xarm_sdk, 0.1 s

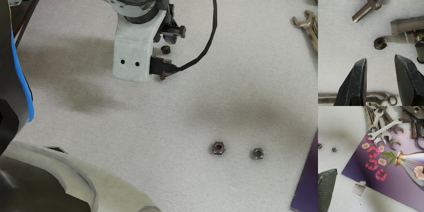R 164 -273 193, 74 34 -58, 41 -91 -2, 82. L 353 72 40, 25 2 -97, -9 100 0, 24. Camera -64 -220 701, 40 33 -85, 38 -91 -17
right.set_servo_cartesian([163.9, -273.2, 193.4, -177.8, -54.6, 22.4])
right.set_gripper_position(850)
left.set_servo_cartesian([353.5, 71.9, 39.9, 180.0, 14.6, -174.9])
left.set_gripper_position(245)

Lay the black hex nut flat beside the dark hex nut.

right.set_servo_cartesian([163.9, -273.2, 193.5, -177.9, -54.6, 22.4])
left.set_servo_cartesian([353.6, 73.0, 32.1, 180.0, 14.6, -174.9])
left.set_gripper_position(241)
